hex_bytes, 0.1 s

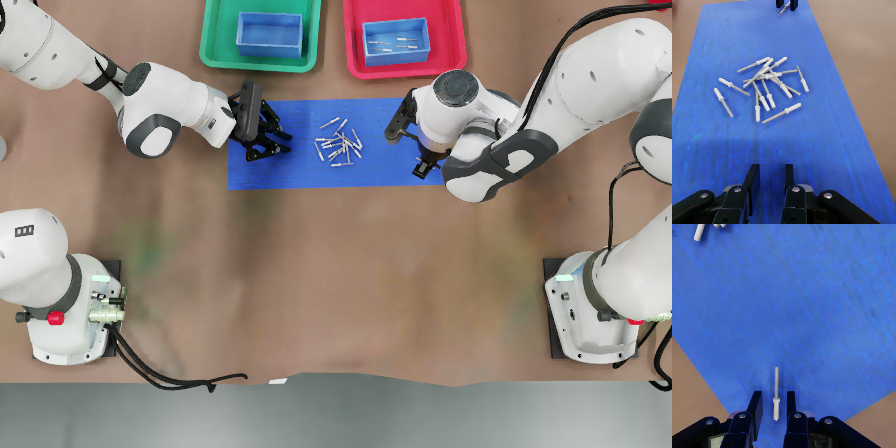R 184 1240 424, 1 100 -1, 50 0 86, 24. L -126 1240 471, 69 72 -8, -11 0 -99, 24. Camera 1257, -1 97 23, 100 1 0

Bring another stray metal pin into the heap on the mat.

8008008007F7804801B9B800800800800800800B8E
